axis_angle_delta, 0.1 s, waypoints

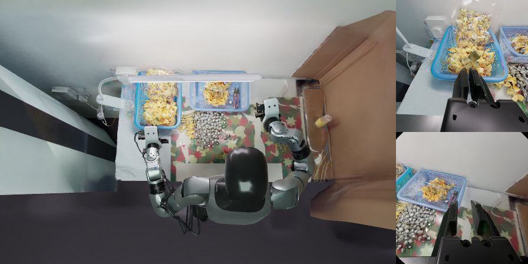R 353 -93 183, 82 26 -51, 30 -95 -1, 22. L 241 337 114, 88 12 -46, 13 -99 -3, 4. Camera 2 133 1129, 22 2 -98, 8 -100 0

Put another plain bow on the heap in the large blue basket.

right position: 0.0 0.0 0.0; rotation: -0.97 0.00 -0.26 0.4; gripper: 2.2
left position: 2.9 4.1 -4.0; rotation: -0.10 0.95 -0.30 12.2; gripper: 0.0
